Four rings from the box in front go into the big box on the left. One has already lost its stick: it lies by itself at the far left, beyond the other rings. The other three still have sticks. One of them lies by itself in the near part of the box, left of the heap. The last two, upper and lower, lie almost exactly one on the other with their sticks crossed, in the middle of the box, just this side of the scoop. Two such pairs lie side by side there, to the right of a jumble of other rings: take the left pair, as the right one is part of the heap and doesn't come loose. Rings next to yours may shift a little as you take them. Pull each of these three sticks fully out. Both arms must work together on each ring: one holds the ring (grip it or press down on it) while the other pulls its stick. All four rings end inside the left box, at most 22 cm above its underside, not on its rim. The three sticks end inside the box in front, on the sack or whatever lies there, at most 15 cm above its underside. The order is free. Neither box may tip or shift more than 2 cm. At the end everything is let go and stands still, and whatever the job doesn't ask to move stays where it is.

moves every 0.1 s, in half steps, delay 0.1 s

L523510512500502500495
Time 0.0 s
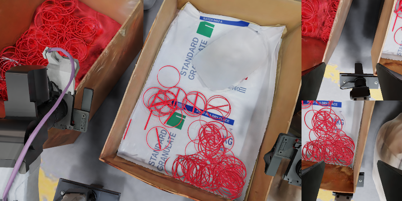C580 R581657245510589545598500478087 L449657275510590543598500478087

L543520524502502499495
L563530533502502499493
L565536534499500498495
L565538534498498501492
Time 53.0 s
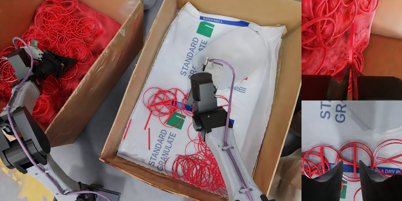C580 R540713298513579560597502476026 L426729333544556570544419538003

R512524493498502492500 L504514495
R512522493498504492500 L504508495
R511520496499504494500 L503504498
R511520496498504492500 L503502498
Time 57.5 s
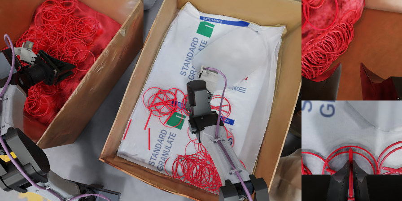C580 R541730297517579559597499475005 L429709319553560559548421537032

R492508493 L507364500531520510500
R491498500500498500497 L512360500534520511500
R490486506503498501497 L517360497534522511500
R493480511505498501497 L520366495531522510500
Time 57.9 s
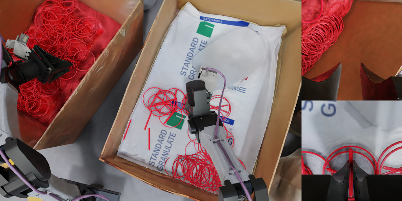C580 R541730297517579560597498475005 L431695317557559556553420530032

R493450520514500504497 L531360489533524509500
R492420530522500506497 L538356483534524511500
R491390533526500506497 L541366479534522511500
R490362535532500507497 L539380480535520510500
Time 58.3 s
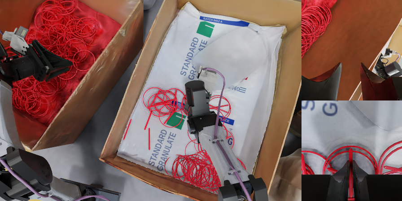C580 R540728297516578560597499476005 L436681314562558553557421521032

R491356537532500507497 L534402483530516508500
R487362533528500509497 L540412477527516507500
R480372525523500508497 L548414470526516508500
R464384518526494513497 L557414463527518510500
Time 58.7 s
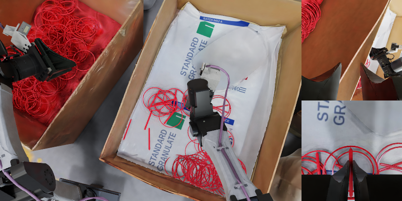C580 R539717298515575565597501476005 L442674311564557551560421513032

R453386518532490521497 L561422458527518510500
R448390514535488529497 L564440454524516509500
R447404500531486531497 L562458451519516510500
R446422490526484529497 L560468452518514511500
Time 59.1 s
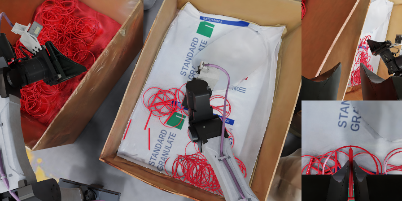C580 R532706300505566575598512483005 L453667304567556549564423500032

R442428487524484530497 L557472454518514511500
R442426487524482530497 L557476454518514511500
R443422489524482530497 L557478454518512511500
R442420487524484530497 L557482454516512507500
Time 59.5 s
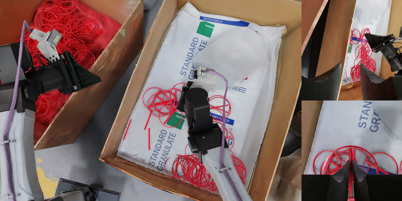C580 R525702298493560579597523491005 L462666298568556546567426492032

R441420485522484531497 L556486452515512505500
R439412482525482532497 L554490453512510505500
R435400479526480533497 L554496453511510503500
R435392475529480534497 L553498456511510503500
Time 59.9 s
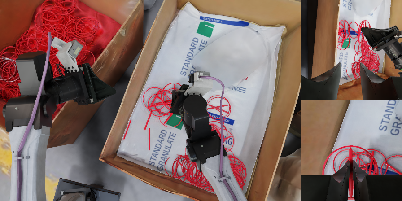C580 R516695297478549584593536503005 L474668289571557542568429482032

R433388471529478534497 L552500454510510501500
R440398472525480532497 L554502462510508501500
R447410472521482529497 L555506467510508501500
R468430479515486522497 L551510485507502500500
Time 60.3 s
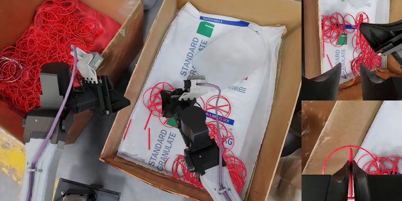C580 R506684294464535587586547517005 L484672283573556538567430474032

R482446485511492515497 L543512499
R494452490509496511497 L532508507503494501500
R500464496507498508497 L521502509502494499500
R503472498506500506497 L515500510
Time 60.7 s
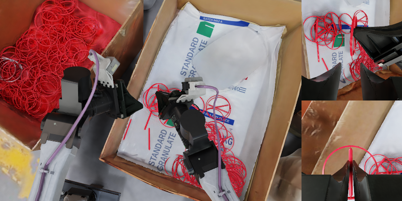C580 R504683293461534586585550519005 L490675283574556538567431472032

R504476500505500504497 L510502510
R508482502 L509504508
R509486504504502502497 L509504508
R510490506 L509502508
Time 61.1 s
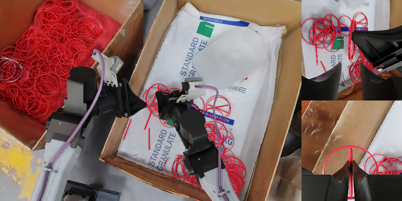C580 R504684293461534586585550519005 L492676284573556539567431473032

R511494507501502502497 L509500508
R511498507 L507500508
R508496507 L504498507
R507492505 L501496506
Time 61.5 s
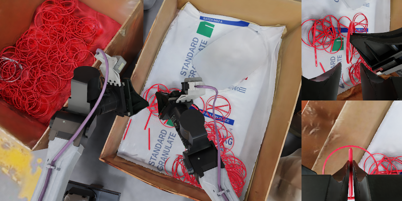C580 R504685293461535585585550518005 L494677284573556539567431473032

R507488505 L500496504
R507486505 L500494504
R508486507 L500494504
R508486507 L500494504
R507486505 L500492504
R507486505 L500494504
R508486507 L500492504
R507484505 L500492504
R507484505 L500492504
R507484505 L500492504
R507484505 L500492504
R507484505 L500494504
R507486505 L501494502
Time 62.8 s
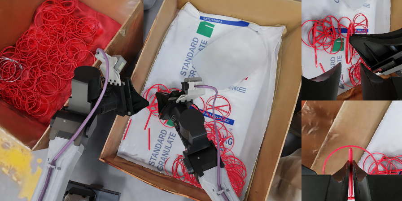C580 R504685293462535585585550518005 L494678285573556539567431473032

R505486504 L500496500
R501488502 L500496500
R500488500 L500496500
R500488500 L500496500
R500488500 L500496500
R501488502 L500496500
R500488500
R501488502
R500488500
R500488500
R486480499507492505497 L501496502503500501500
R470470496510484510497 L500496504505502501500
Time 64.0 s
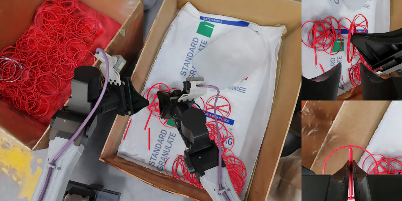C580 R505685294461534586585550518005 L494677285573556540567431473032

R464468493511478512497 L501496506507502500500
R464472489510478510497 L500496507507502500500
R473482490506484506497 L500498504505502501494
R483494491501490502497 L498500501504502502494
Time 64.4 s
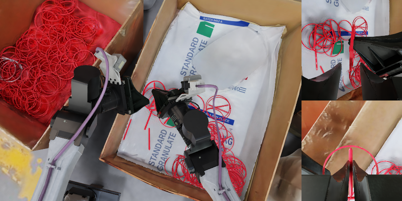C580 R501679294453525584580553529005 L494677286573555541567431472031

R492500493498494501497
R494500497
R494500497
R496500498
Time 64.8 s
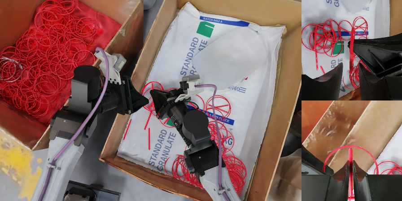C580 R500679293450525583578553531005 L494677286573555541567432471027

R496500498 L500500500503502501473
R496500498 L500500500502502499473
R496500498 L500500500500502500489
R496500498
